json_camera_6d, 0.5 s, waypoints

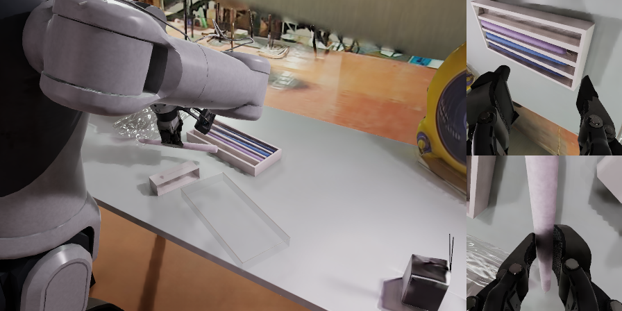R -165 -35 1101, 9 65 75, -24 75 -62, 16. L -142 -170 1167, 44 89 14, -60 18 78, 61. Camera 665, 0 -82 -57
{"right": {"position": [-0.165, -0.035, 1.101], "rotation": [0.965, 0.126, -0.230, -0.244, 0.749, -0.615], "gripper": 0.016}, "left": {"position": [-0.142, -0.170, 1.167], "rotation": [-0.665, 0.424, -0.615, -0.604, 0.178, 0.776], "gripper": 0.061}}

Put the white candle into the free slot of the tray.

{"right": {"position": [-0.075, -0.043, 1.115], "rotation": [0.836, 0.296, -0.461, -0.502, 0.751, -0.429], "gripper": 0.000}, "left": {"position": [-0.142, -0.170, 1.167], "rotation": [-0.664, 0.425, -0.615, -0.605, 0.178, 0.776], "gripper": 0.060}}
